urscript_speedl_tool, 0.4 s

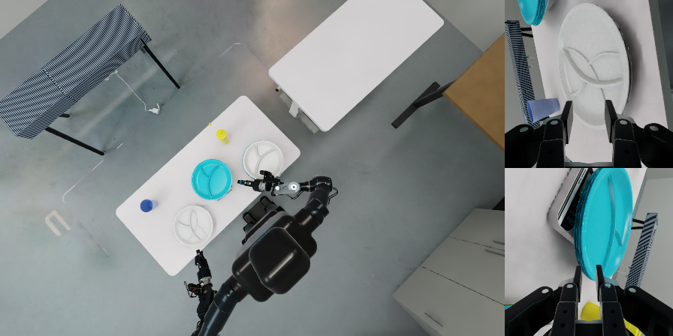R -76 1336 31, -81 56 15, -56 -83 10, 19. L -320 1338 -392, -35 58 74, 25 82 -52, 35. Camera 1461, 0 100 9, 100 0 0

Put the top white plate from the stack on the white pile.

speedl(in_tool([-0.115, -0.118, -0.213, 0.00, -0.24, 0.17]), a=5) # right
rq_move(216) # right
speedl(in_tool([0.000, 0.000, 0.000, 0.00, 0.00, 0.00]), a=5) # left
rq_move(151) # left
